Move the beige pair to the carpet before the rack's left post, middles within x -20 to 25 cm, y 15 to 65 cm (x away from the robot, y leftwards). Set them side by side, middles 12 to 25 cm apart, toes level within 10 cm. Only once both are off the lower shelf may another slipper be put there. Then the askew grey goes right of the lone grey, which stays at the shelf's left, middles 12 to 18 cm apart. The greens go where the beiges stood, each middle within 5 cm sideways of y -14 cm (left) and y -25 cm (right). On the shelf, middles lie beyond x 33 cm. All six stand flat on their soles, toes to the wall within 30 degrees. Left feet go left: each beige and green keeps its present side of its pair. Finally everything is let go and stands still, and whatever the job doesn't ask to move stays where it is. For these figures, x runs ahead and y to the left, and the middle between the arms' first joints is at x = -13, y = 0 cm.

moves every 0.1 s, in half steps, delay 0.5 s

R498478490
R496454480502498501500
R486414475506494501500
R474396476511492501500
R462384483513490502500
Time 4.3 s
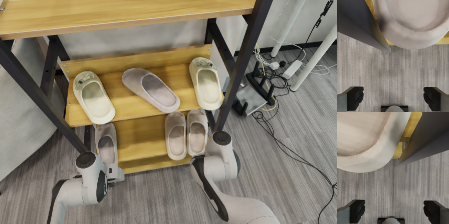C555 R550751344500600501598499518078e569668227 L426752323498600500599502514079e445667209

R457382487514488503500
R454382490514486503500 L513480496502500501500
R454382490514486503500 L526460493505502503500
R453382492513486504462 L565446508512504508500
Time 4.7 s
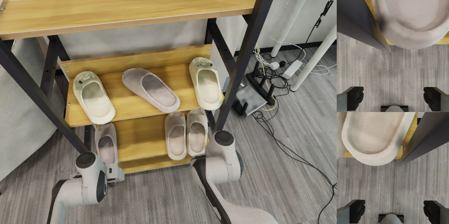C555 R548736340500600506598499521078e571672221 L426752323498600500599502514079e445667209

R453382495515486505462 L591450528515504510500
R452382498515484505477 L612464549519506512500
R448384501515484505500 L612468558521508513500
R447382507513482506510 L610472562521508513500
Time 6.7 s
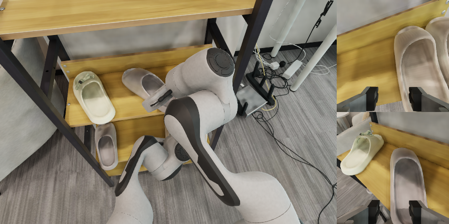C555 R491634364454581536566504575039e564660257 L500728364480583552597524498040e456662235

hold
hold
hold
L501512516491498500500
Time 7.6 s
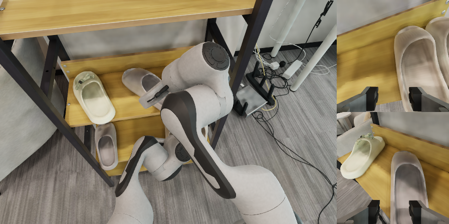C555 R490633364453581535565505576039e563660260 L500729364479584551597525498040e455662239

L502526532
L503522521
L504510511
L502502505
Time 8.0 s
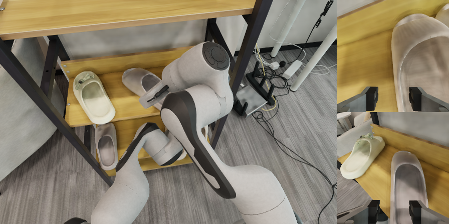C555 R490633364453581535565505576039e563660261 L501739375479590537597523498040e450663256

L499500502498500499460
L499500502498500499460
L499500502498500499475
L501500503500500500490
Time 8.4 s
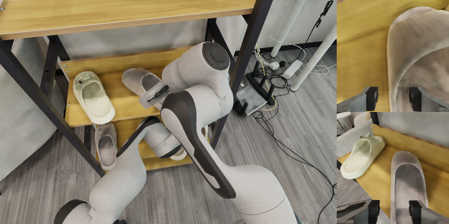C555 R490633364453581535565505576039e563660261 L501744380478590537597524498040e448664266

L501500503500500500491
L501500503500500500491
L494484490
L487466480
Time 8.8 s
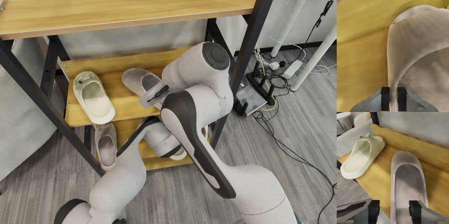C555 R490633364453581535565505576039e563660261 L501744380478591536597524498009e447665266

L481458462
L478466451
L486488466
L492498489
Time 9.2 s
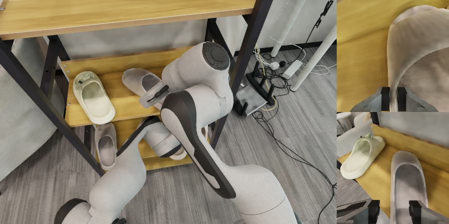C555 R490633364453581535565505576039e563660261 L501743380479591536597524498009e448664263

L500504504
L500502504
hold
hold
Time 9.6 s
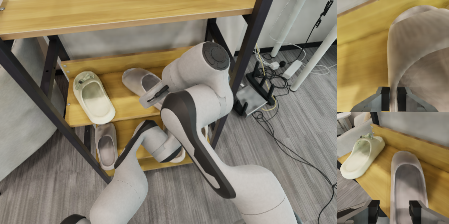C555 R490633364453581535565505576039e563660261 L497736372478590536597524499009e451662255

hold
hold
L481494470497500501491
L467488441
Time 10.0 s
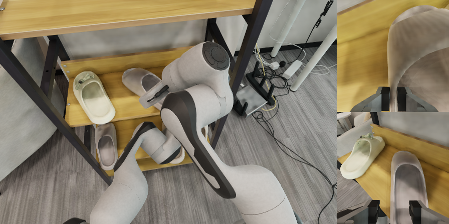C555 R490633364453581535565505576039e563660261 L497737373479591536597523498009e451662253

L446472403494500499491
L442466388491500496491
L432464381486500493491
L430466385483500494491
L429474384480500495491
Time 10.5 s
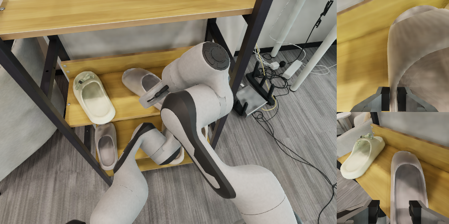C555 R490633364453581535565505576039e563660261 L495736370478591535597524498009e452662248

L427478383482500496491
L421490386481498497491
L416496386479498496491
L411512397477496497491
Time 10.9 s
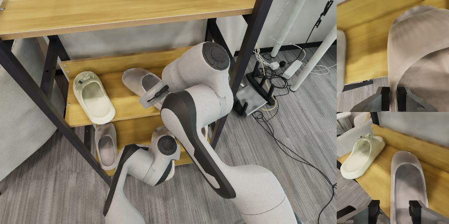C555 R490633364453581535565505576039e563660261 L480729345479594526597522497009e455666218

L405520403479496498491
L396536417479494503491
L394544427479492503491
L385554444479490503491
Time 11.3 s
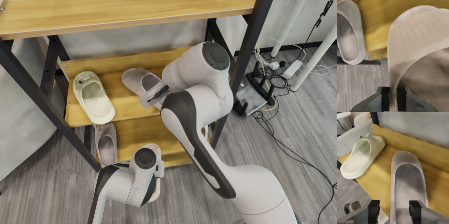C555 R490633364453581535565505576039e563660261 L464726321480597512598521495009e451674197

L384560455480490504491
L381564469484490505491
L383566479488490505491
L382570495493490505491
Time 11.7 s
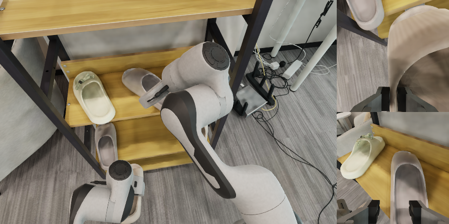C555 R490633364453581535565505576039e563660261 L443732303479598495598521497009e450681187

L381574501495492506491
L383576511499494506491
L384578513502496505491
L384578518506498505491
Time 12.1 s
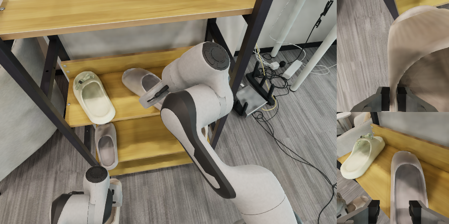C555 R490633364453581535565505576039e563660261 L419745295476595481597525503009e453681189

L383580520510500507491
L385582520516502508491
L386584521519504507491
L388586518522508504491
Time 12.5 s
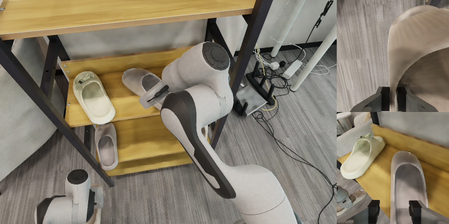C555 R490633364453581535565505576039e563660261 L395760296473594478595529508009e454671204

L387586520525512504491
L386586517529514501491
L387586515530514497491
L400578512529514496491
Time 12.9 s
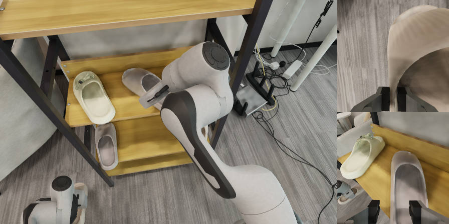C555 R490633364453581535565505576039e563660261 L371777299468594488594533510009e442663228

L419564511522512496491
L455536509513506496491
L453538508513506496491
L446556509518508496491
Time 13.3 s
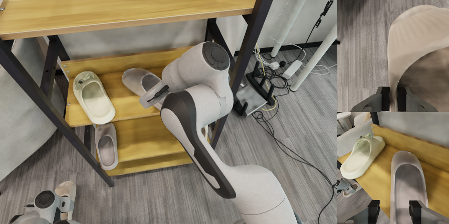C555 R490633364453581535565505576039e563660261 L349794302468594510595531508009e420664249

L452576507517508493491
L462568504513506496491
L483538507505504498491
L494528508
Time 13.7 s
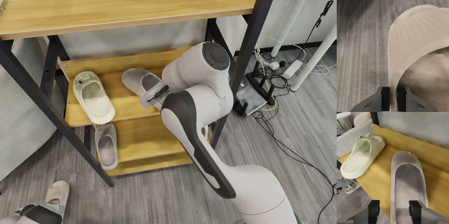C555 R490633364453581535565505576039e563660261 L336804303471593523596529506009e398674256

L500518500
L498506499
L500500500500500500517
L500500500500500500517
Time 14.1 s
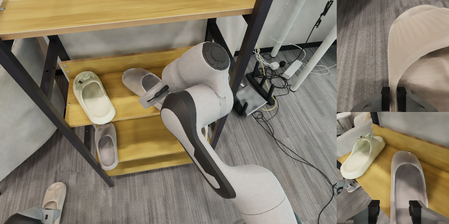C555 R490633364453581535565505576039e563660261 L329817304475591533597525504009e384684254

L500500500500500500517
hold
hold
hold
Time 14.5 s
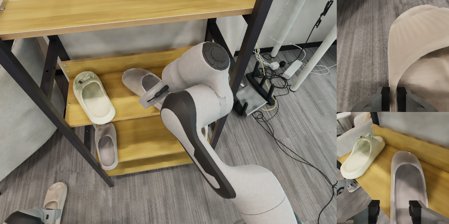C555 R490633364453581535565505576039e563660261 L329819304476591533597524504009e382686256

hold
hold
hold
hold
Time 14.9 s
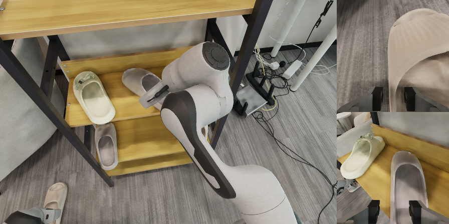C555 R490633364453581535565505576039e563660261 L329819304476591533597524504026e384684254

hold
L504480487
L508456470499498502500
L533420465491496504500
L559402476486494506500
L594404514482490504500
L602412529479488505500
L608424539479490505500
L606426539480490504500
L607430536485492499537
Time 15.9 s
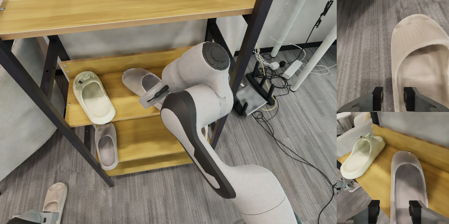C555 R490633364453581535565505576039e563660261 L334806299473592528596527504026e396675250

L614434539487494496537
L616436536489496495526
L613436534491498496505
L619440531496500494500
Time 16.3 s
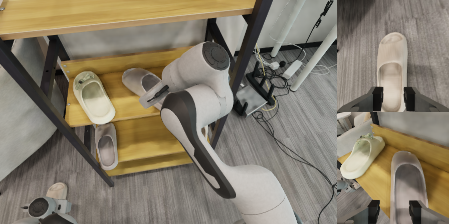C555 R490633364453581535565505576039e563660261 L355789306467594513595532507026e426663248

L620442529499500493500e541522404
L623444526502502492500e525524405
L623446528502502492500
L623448528506504492500
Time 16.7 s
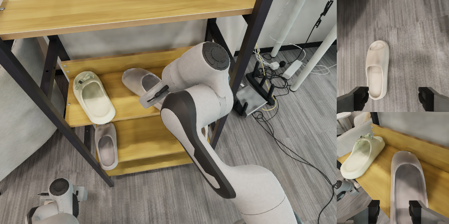C555 R490633364453581535565505576039e563660261 L379776313470595504595529507065e448661234

L623450531508504493500
L625454531510504494500
L624456533510504494500
L623458539511504492500
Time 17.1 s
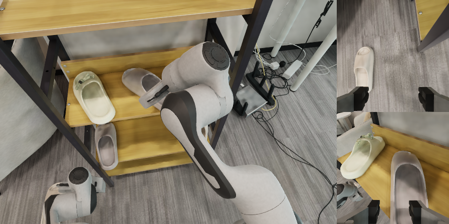C555 R490633364453581535565505576039e563660261 L404765319476597505597524505065e456666217

L622458541513504493500
L622460546513504493500
L622462550513504493500
L620464556513504491500
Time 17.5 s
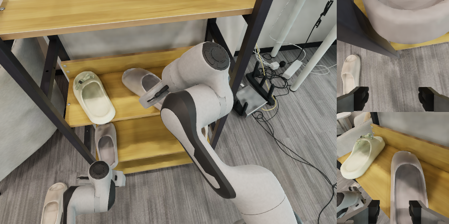C555 R490633364453581535565505576039e563660261 L430755326480597512598519502065e456669207

L617464556515502492500
L620462556516502490500
L619462557516502490500
L620464560516502490500
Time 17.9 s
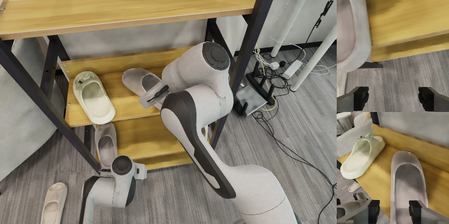C555 R490633364453581535565505576039e563660261 L456747334486597522599514500065e454669208

L618466564516502490500
L615464565518502491500
L614464566518500491500
L609466568516500490500
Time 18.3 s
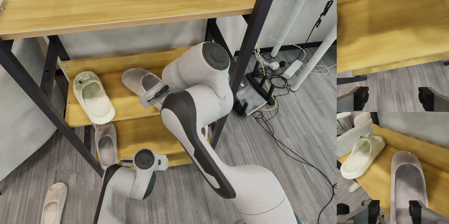C555 R490633364453581535565505576039e563660261 L480739345494594533600507498065e455665216

L605470571514500489500
L571480567511500492500
L547490562506500496500
L518496536
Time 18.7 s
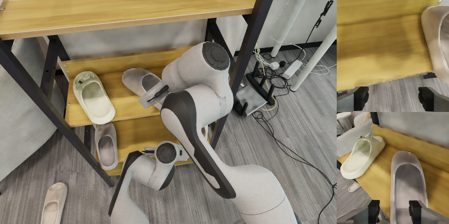C555 R490633364453581535565505576039e563660261 L502733356500590543600501497065e456663228

L509496513
L499496497
L502496496
hold
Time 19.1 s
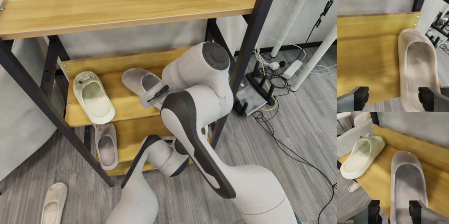C555 R490633364453581535565505576039e563660261 L520728370506586550600495495065e456662244

hold
hold
R483516512 L504512520496500500500
R468530524502502501500 L508526538489500499500
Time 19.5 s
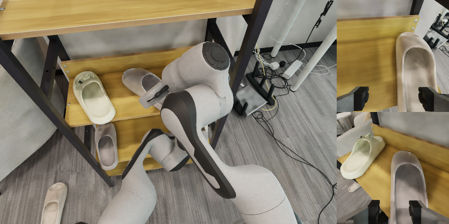C555 R490633364453581535565505576039e563660261 L521728371506586551600495495065e455662249

R454548538 L512544557486500497500
R453552539 L511548564487500498500
R462546530 L513544549493500501500
R469540527 L514536538495500502500
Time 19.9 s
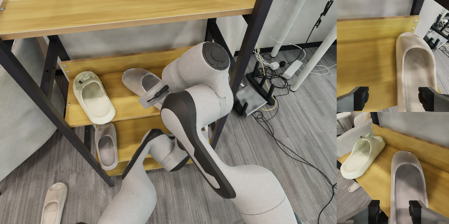C555 R490634365453581535565505576039e562660261 L522729372506586550600495496065e452663254

R480530517 L509522527
R485522513 L505518521
R494510504 L502508510
hold
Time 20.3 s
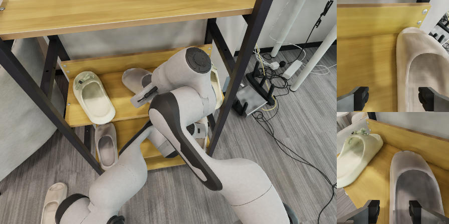C555 R480644372453581536566505575039e560660264 L523739383508591542600493496065e445667272

R501498498502502501461 L502498501502500501460
R501498498502502501461 L502498501502500501460
R500500500501500498476 L500498500500498500460
R500502500500500500493 L498502499500498500472
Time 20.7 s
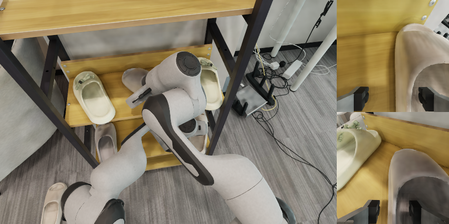C555 R477649375453581536566505575039e559660265 L524743387507591540600494496065e444671280

R500502500500500500494 L498502499500500500489
R500502500500500500494 L501500498500500500490
L501500498500500500490
hold
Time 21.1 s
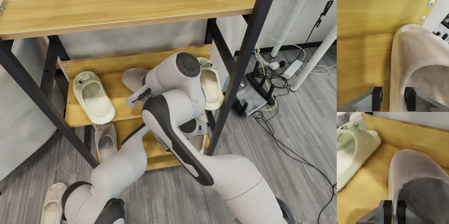C555 R477648375453580537566504575006e559660265 L525742387507591541600494497011e444671280

R504484488 L495482488
R509466478 L488464479
R517458462 L480458463
R523462454 L478466455
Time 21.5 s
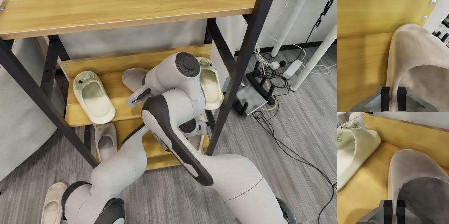C555 R477648375453580537566504575006e559660265 L524743387507591541600494497009e444670279

R516482472 L486488470
R506494492 L496496491
R497500505 L503500504
R498496504 L502500505
R500492500 L501496503
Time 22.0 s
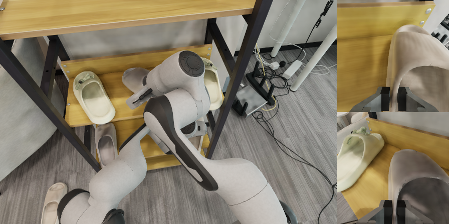C555 R480642368453581536566504575006e560660263 L521736381506591541600495497009e445667272

R500492500 L501496503
hold
hold
hold
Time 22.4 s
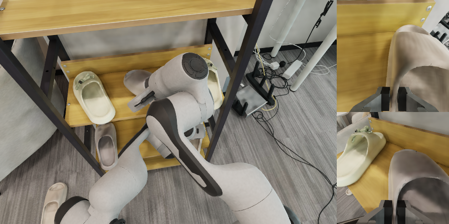C555 R481643367453581536566504575006e561660261 L520736380507591541600494497009e446665267

hold
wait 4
L486496479
L472492462
L445484432
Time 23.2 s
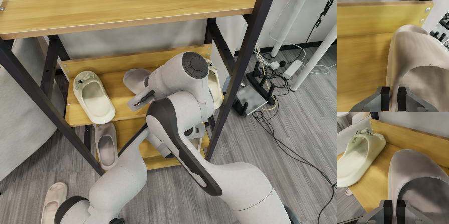C555 R481642367453580537566504575006e561660261 L521736380507591541600494497009e448664264

L433480419502502501491
L412472409
L404470407500502496491
L399476407498504495491
L399478407500506496491
L397478406500504496491
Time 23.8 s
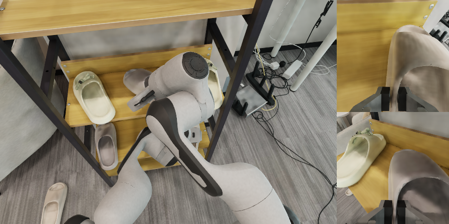C555 R481642367453580537566504575006e561660261 L512733369506591541600495496009e454663246

L398480404498504495491
L395486407499506493491
L395490410499508493491
R513496469 L395494411499508493491
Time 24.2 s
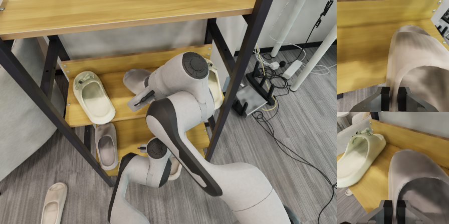C555 R481642367453580537566504575006e561660261 L491728351508591540600494493009e458667217

R528492440502502501494 L394496413499506493491
R531488394504506502494 L390500416499506493491
R522490372506510501494 L390506416497508492491
R506500364508512502494 L387510421497506492491
